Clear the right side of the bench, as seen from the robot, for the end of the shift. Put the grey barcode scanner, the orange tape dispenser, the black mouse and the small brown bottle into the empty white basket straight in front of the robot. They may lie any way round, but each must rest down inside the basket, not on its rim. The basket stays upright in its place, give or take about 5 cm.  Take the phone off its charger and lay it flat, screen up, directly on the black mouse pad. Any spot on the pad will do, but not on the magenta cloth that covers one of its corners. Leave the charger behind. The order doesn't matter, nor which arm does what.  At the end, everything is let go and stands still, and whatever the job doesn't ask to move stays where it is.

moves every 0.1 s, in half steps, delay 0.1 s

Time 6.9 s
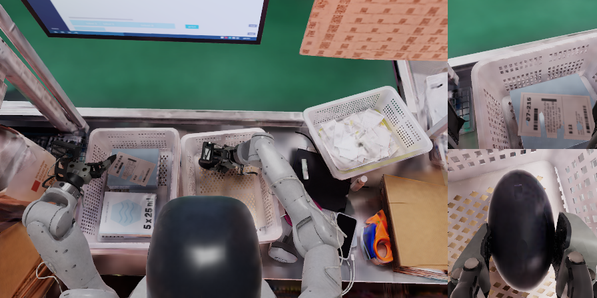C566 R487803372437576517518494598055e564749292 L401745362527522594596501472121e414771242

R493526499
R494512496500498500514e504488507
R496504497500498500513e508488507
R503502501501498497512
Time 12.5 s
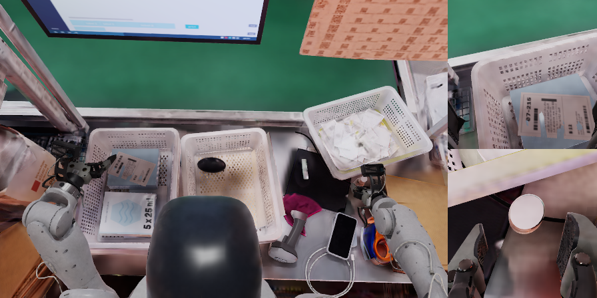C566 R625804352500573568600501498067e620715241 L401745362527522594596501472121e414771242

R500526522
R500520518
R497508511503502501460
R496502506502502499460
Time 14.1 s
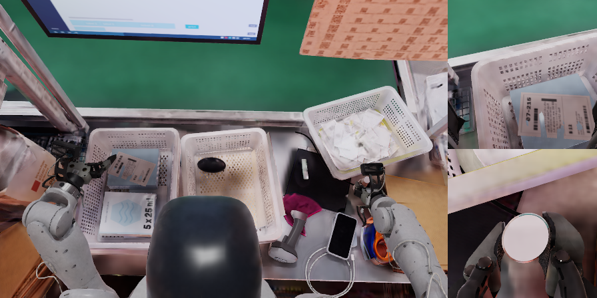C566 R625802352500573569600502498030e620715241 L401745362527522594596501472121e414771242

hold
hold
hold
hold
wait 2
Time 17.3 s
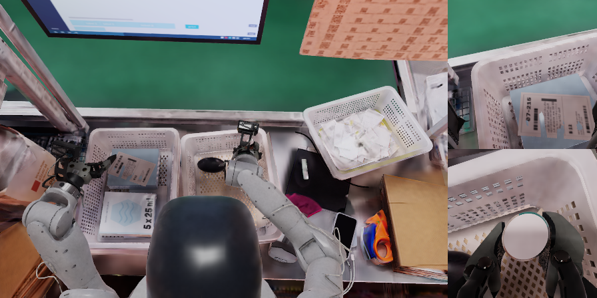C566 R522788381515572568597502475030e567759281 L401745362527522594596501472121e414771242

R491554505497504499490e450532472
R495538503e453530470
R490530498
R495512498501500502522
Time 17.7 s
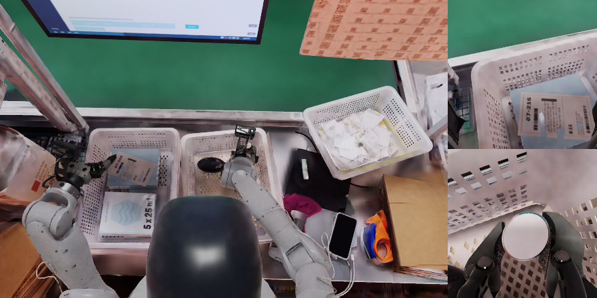C566 R521798382518573566596501473030e558764277 L401745362527522594596501472121e414771242

R497504499501500502522
R497502499498498501520
R496498500500498500505
R497498499e492504497
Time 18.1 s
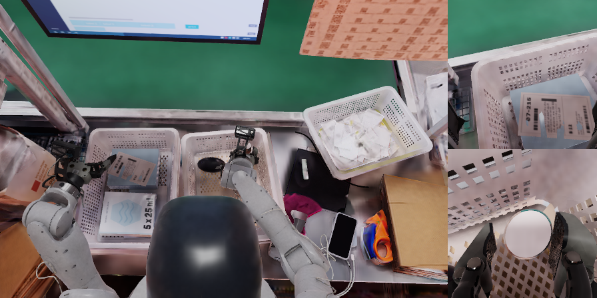C566 R521799382517573566596501473051e557765276 L401745362527522594596501472121e414771242

hold
hold
hold
hold
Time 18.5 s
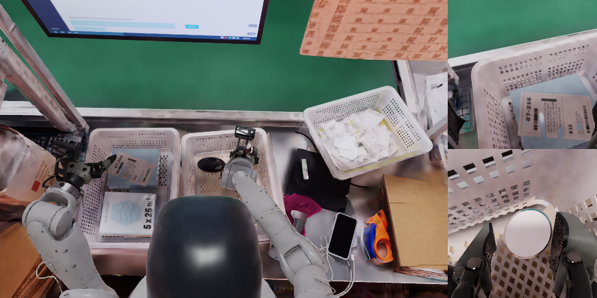C566 R521799382517572567596502473051e557766276 L401745362527522594596501472121e414771242

hold
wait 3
R501482488
R499464476
R503440462503498505500e511514474
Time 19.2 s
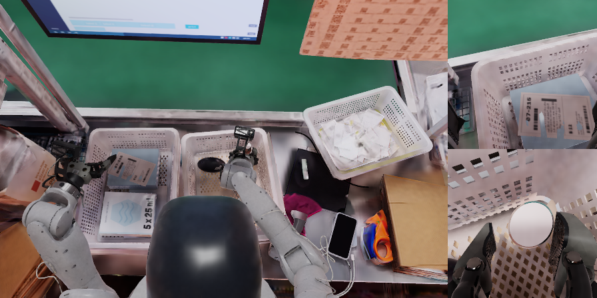C566 R520796379517573566596502473051e558766274 L401745362527522594596501472121e414771242

R507424452505496509500e511520461
R512414436507494519500
R516408429511490521500
R544418424509490522500e541522425
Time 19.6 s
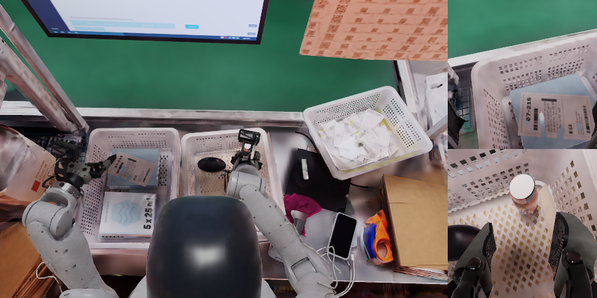C566 R521779368505571570597514479051e563769266 L401745362527522594596501472121e414771242

R560430420506490524500e538522416
R584464419493496522509
R600490422488500515509
R609514427480506510515
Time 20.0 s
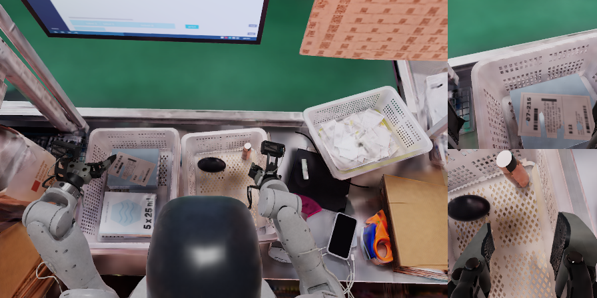C566 R535770352490572568594529484059e573771252 L401745362527522594596501472121e414771242

R608530425477508507510
R604538427474510506513
R603544425472512503508e597446430
R597552426470512499505e579446431
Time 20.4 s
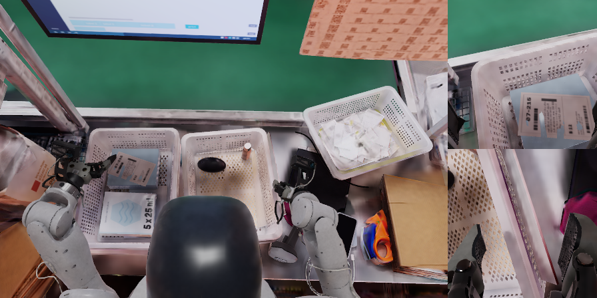C566 R552776339488582556591532474072e584767239 L401745362527522594596501472121e414771242

R590556425470510498500
R568560427472508498500
R553560433477508498500
R528558441479506499500e530462458
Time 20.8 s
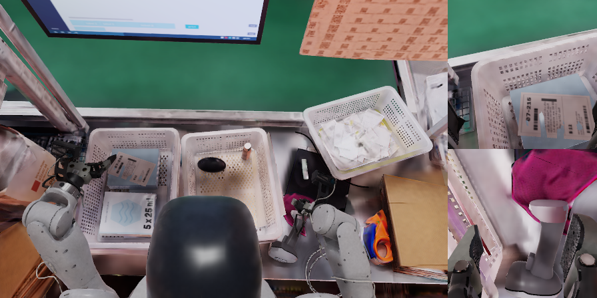C566 R567786324491591541589525463075e595759228 L401745362527522594596501472121e414771242

R513552451481504498500e536458470
R508542462484500495500
R499536471487500497500
R499520485
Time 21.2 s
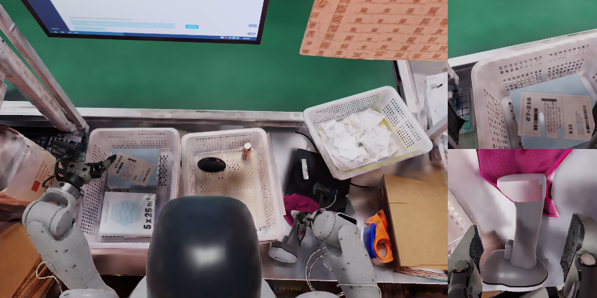C566 R569796315493595529589520458075e599754222 L401745362527522594596501472121e414771242

R501508493e513484495
Re514484497
hold
hold
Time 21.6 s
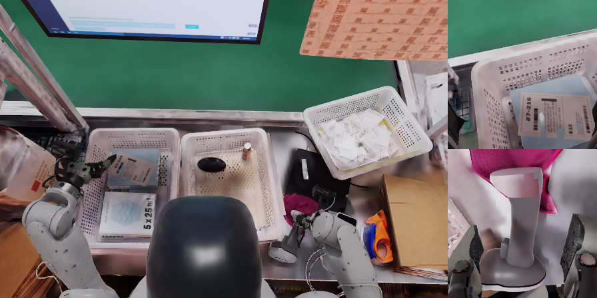C566 R569797314493596529589519458075e600753221 L401745362527522594596501472121e414771242

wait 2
R492520488498504505500
R482540478497506511500
R474556471494508514500
R473560473493508513500e479508472
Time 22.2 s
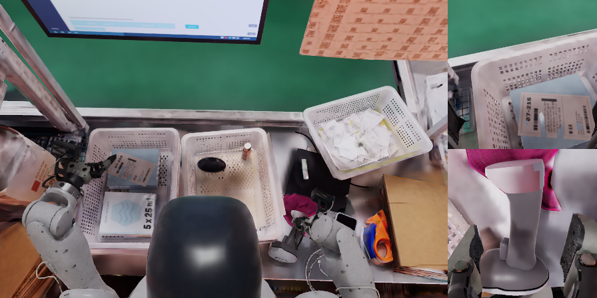C566 R567804311489596528586523455075e597754218 L401745362527522594596501472121e414771242

R481540480495506507500e495498487
R488532490497502504500
R487536500
R487528497
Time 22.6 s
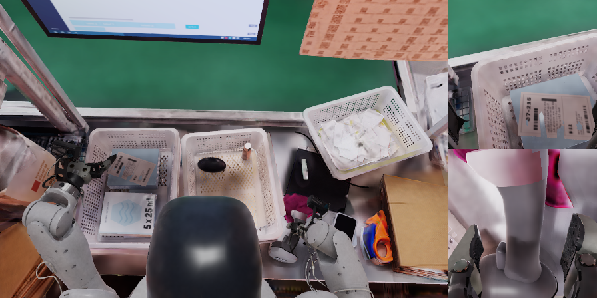C566 R564811309486596526584525452075e595755215 L401745362527522594596501472121e414771242

R491518500
R494518505
R493514504498502501460
R496506502498502501460
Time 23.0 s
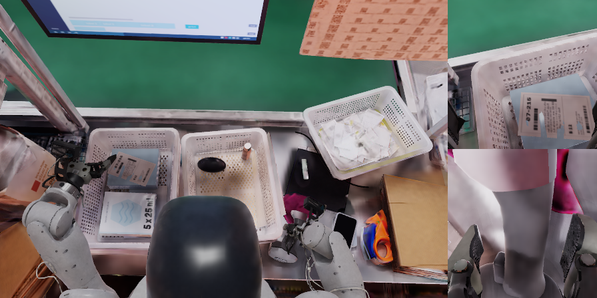C566 R562815309486596525584525452063e593757215 L401745362527522594596501472121e414771242

R499500503500500500460
R500500500500500500460
R500500500500500500460
R500500500500500500460
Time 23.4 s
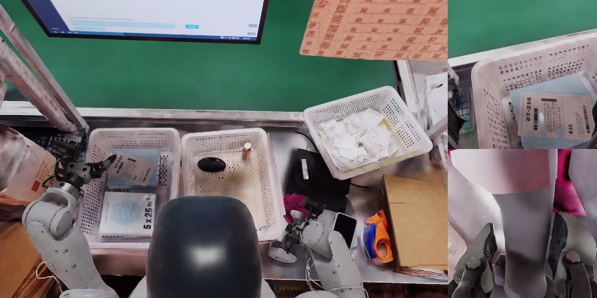C566 R562815309486596525584525452049e593757216 L401745362527522594596501472121e414771242

R504494495
R509488491
R515478486
R520470481
